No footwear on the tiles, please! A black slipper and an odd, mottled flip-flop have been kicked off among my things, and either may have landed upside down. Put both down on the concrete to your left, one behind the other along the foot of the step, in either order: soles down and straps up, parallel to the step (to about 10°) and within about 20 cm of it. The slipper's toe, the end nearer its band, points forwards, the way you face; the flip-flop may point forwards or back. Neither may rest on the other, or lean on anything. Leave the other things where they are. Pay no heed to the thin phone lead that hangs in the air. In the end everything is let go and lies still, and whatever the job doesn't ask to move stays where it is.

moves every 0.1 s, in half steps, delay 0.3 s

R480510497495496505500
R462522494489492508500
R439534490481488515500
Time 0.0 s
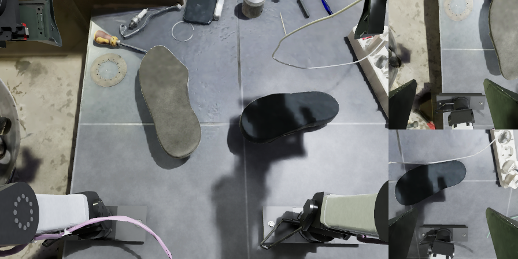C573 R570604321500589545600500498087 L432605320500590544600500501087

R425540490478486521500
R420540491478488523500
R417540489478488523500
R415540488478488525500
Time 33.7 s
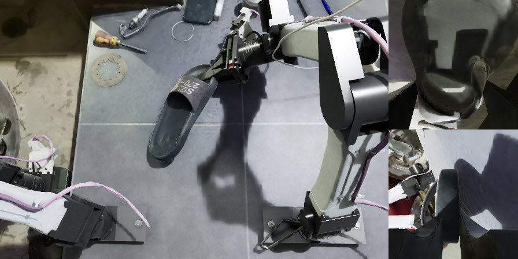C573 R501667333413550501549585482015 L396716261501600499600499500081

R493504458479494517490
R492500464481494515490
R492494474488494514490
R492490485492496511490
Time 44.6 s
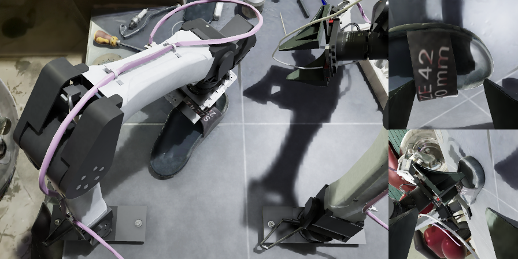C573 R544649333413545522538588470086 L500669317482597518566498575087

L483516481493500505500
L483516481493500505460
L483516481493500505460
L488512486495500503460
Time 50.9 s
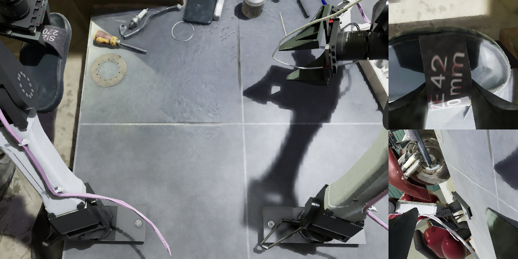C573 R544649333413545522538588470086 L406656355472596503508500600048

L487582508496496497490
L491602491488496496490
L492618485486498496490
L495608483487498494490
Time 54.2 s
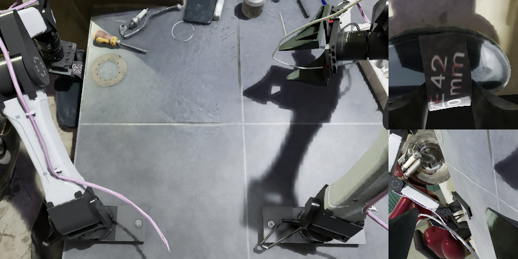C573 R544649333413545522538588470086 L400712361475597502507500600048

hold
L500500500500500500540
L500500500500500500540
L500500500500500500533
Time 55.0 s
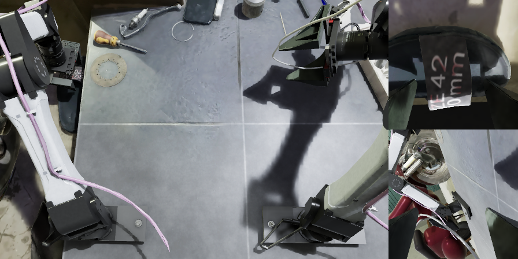C573 R544649333413545522538588470086 L400715359475597500508502600087

L500486500
L500470500
L500456500
L499442506
L496410514506496503500
L493378521510492504500
L491354531513492506500
L488344539517492507500
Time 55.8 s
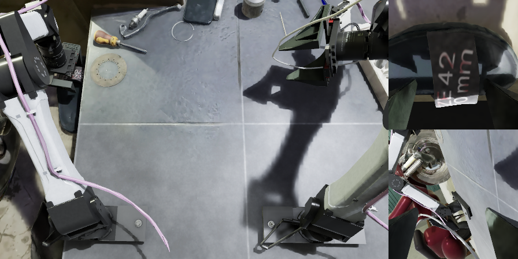C573 R544649333413545522538588470086 L401714356477597495508507599087

L490344539519494507500
L494346536519496507500
L499348530517496507500
L502348527517498507500
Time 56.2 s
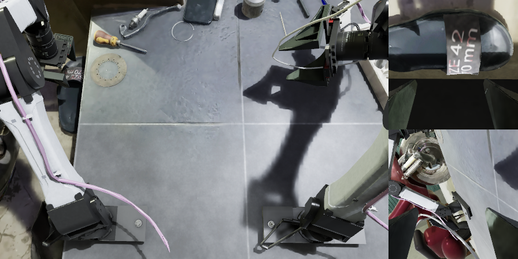C573 R544649333413545522538588470086 L402698355478597492506509599087

L506348525517498507500
L509348522517498507500
L506384525517498507500
L506420525517498507500
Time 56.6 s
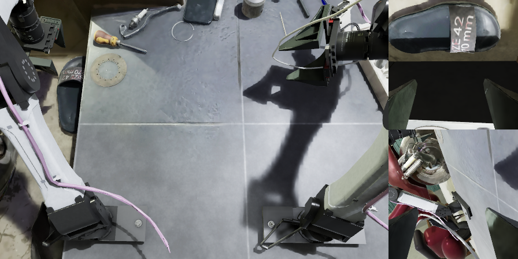C573 R544649333413545522538588470086 L402680354478597492505509599087

L507448521513498506500
L508458515510500504500
L508458515509500506500
L505458517511500506500
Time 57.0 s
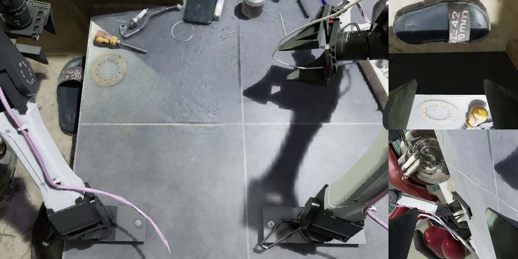C573 R544649333413545522538588470086 L402669356477597495504506600087

L504462515509500506500
L500468510508500503500
L497480506
L498494500
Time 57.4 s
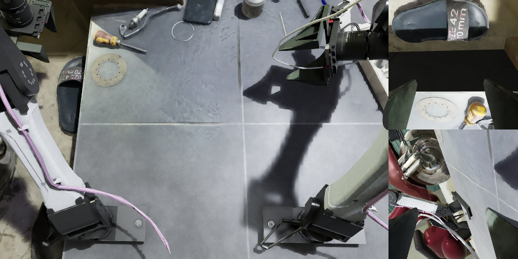C573 R544649333413545522538588470086 L403667357477597497504505600087

L498502498
L499504496
L498504498
L498504498
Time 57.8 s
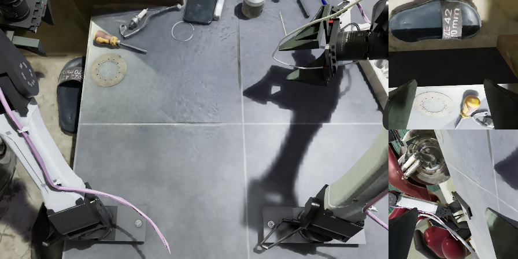C573 R544649333413545522538588470086 L403663358476597500504501600087

L498504498
L498504498
L498504498
L498504498
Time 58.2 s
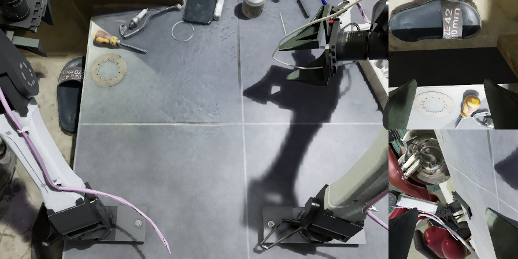C573 R544649333413545522538588470086 L403663358476597500504501600087

hold
hold
hold
hold
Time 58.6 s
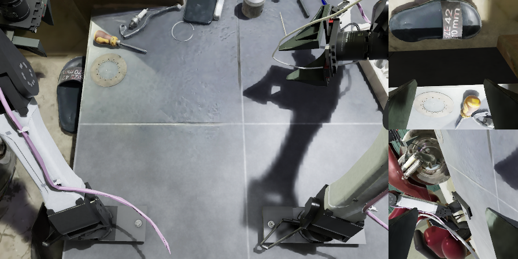C573 R544649333413545522538588470086 L403663358475597500504501600087

hold
hold
hold
hold
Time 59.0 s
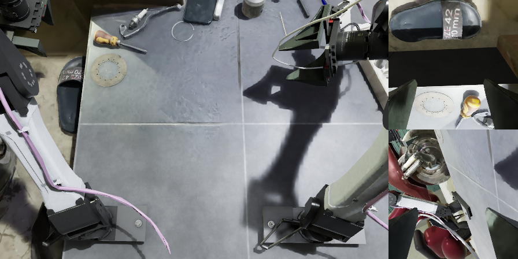C573 R544649333413545522538588470086 L403663358475597500504501600087

done
